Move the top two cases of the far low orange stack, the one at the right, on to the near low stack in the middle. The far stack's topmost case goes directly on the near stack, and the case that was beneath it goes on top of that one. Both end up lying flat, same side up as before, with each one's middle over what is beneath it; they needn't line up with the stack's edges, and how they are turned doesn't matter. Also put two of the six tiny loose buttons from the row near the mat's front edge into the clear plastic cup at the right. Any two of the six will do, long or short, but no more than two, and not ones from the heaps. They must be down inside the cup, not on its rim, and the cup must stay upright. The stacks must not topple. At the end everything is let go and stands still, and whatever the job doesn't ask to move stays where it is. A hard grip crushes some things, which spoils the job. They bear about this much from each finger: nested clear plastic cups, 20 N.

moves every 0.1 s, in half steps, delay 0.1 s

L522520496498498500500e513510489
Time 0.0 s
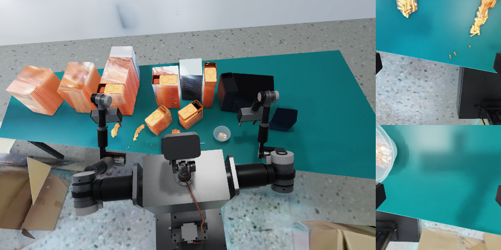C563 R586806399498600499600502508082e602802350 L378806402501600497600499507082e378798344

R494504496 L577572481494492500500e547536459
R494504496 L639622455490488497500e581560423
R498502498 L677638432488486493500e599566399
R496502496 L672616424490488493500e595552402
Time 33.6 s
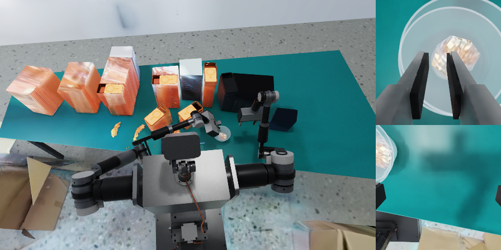C563 R587806399498600500600502508082e602802350 L547826405556583506517496402013e425777361

L463406536501498510500e485432549
L487458515e493470520
L498490504
hold
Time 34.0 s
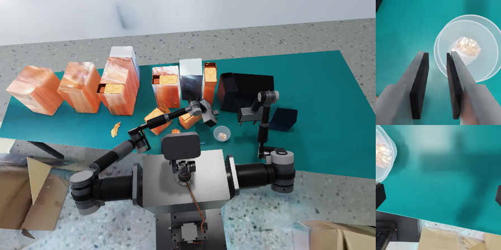C563 R587806399498600500600502508082e602802350 L541810411551585507519497402013e422765370

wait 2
L449518543491486509500e485490511
L335546627474452528500e458464533
L250546673461430539500e437442546
L290518632468442528500e447446536
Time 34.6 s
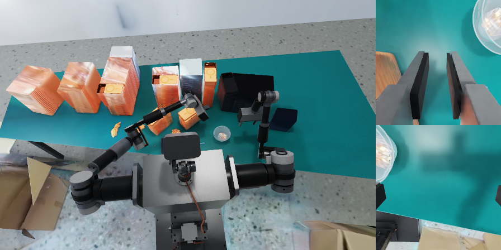C563 R587806399498600500600502508082e602802350 L518817427537593505541488410013e418762374

L410498556487474509500e475474516
L483496511
hold
hold
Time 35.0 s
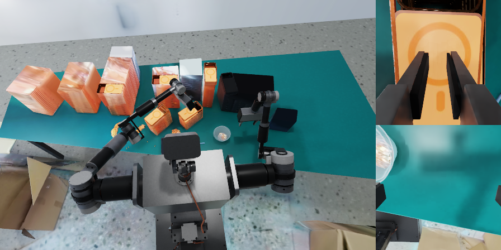C563 R587806399498600500600502508082e602802350 L498818439529596502558484420013e412756378

hold
hold
L500502500500500500540
L502502500500500500540
L502502500500500500540
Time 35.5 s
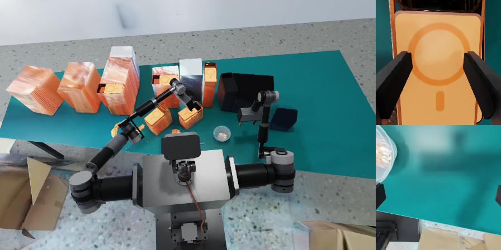C563 R587806399498600500600502508082e602802350 L498818439529596502558484420045e412756378

L500502500500500500530
L500504500500500500511
L502504500e509512493
Le511512493
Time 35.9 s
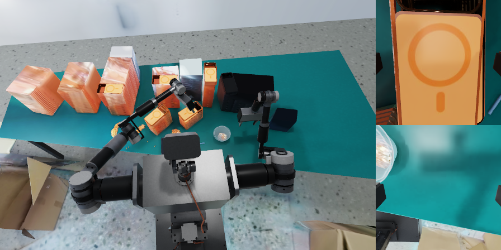C563 R587806399498600500600502508082e602802350 L498818439529596502558484420082e412756378

L504504496
L500508498
L500512498
L500512500
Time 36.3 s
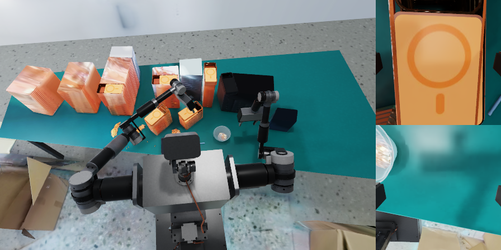C563 R587806399498600500600502508082e602802350 L499819439529596502559484421082e413757377

L500510500
L500508500
L502506498
L502506496
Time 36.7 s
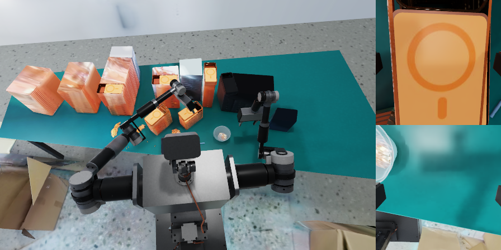C563 R587806399498600500600502508082e602802350 L499820439529596502559484421082e413758376

L502506496
L502504496
L504502496
L504502496
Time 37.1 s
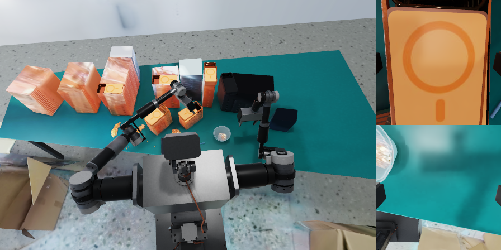C563 R587806399498600500600502508082e602802350 L499821439529596502558484420082e413759376

L502502496
L502504496504498504500
L500506498508498507500
L502506498508500505500
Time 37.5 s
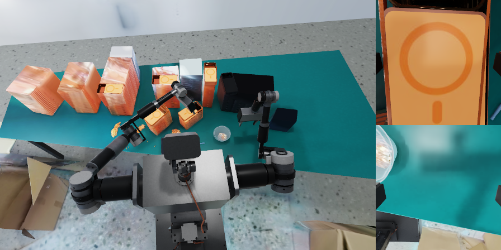C563 R587806399498600500600502508082e602802350 L500821438527596504559487421082e414759376

L502506498506502504500
L500506498506502504500e511516491
L500504498506500504500e511520489
L504506496506500504500
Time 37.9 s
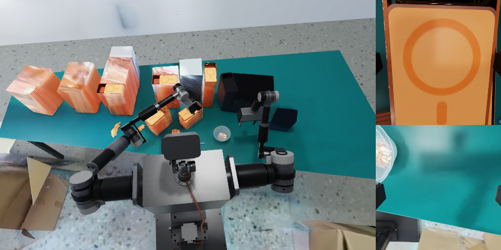C563 R587806399498600500600502508082e602802350 L499822438523597509559493420082e414761375

L502506498508500507500
L502506496508500507500
L502506498
L500506498e507514490
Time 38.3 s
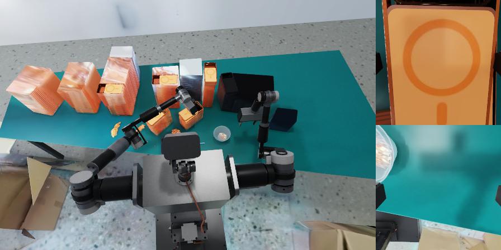C563 R587806399498600500600502508082e602802350 L500822438520597514559500419082e415763374

L500504498e507514492
L502504496
hold
hold
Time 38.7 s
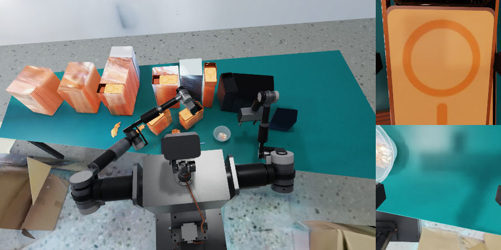C563 R587806399498600500600502508082e602802350 L500822438519597514558500419082e417764373

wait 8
L500500500494498496500
L500494500487498491500
L498492502485500489500
L498492504487500489500
L500496504492498493500
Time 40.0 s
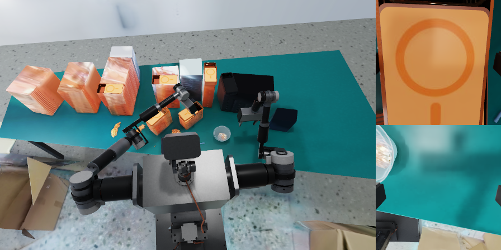C563 R587806399498600500600502508082e602802350 L500822437526597505559489420082e416763373

hold
hold
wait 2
L502500498500502500500
L504500496
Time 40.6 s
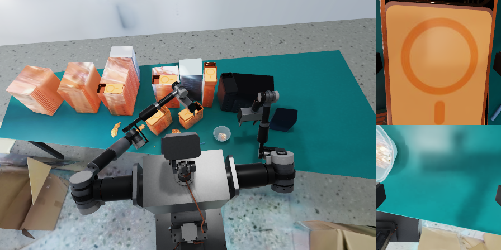C563 R587806399498600500600502508082e602802350 L500822438527596503559486421082e416762374

L504498498
L504498498500502500500
L502502498502502502500
L502504498506502504500e492498503
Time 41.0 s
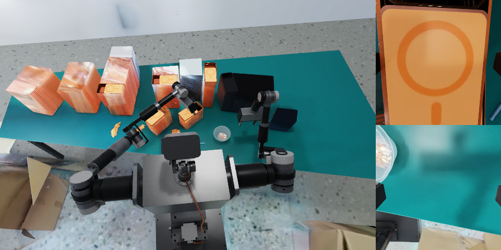C563 R587806399498600500600502508082e602802350 L500822437527596503559486420082e416762374

L502502496e492498503
L500502498506500504500
L500504498506500504500
L500504498
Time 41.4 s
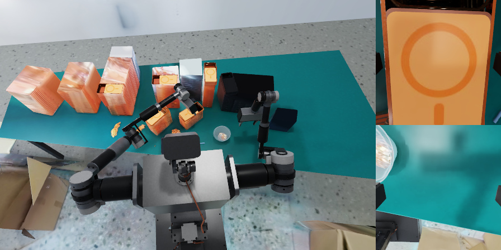C563 R587806399498600500600502508082e602802350 L501822437525597507558491419082e416762374

L502504498504500502500
L502504498508500505500
L500504496506500504500
L500506498504500504500
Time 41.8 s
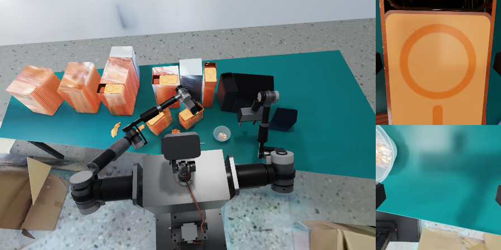C563 R587806399498600500600502508082e602802350 L502822437522597511558496419082e416763374

L500506498506500504500
L500504498e507514490
Le507512492
hold
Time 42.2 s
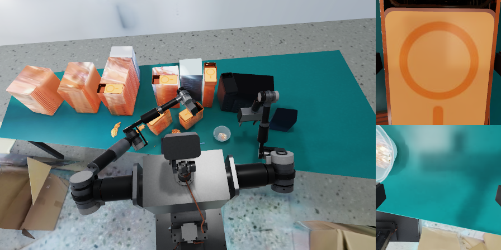C563 R587806399498600500600502508082e602802350 L501823437520597514559500419082e417764373

hold
hold
L500500500500500500490
L500500500500500500490
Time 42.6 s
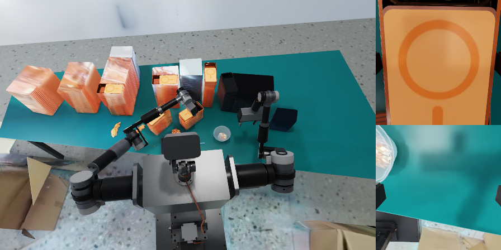C563 R587806399498600500600502508082e602802350 L501823437520597514559500419080e417764372

L500488500500500500494
L500476500500500500495
L500470500500500500495
L502468502500500500505
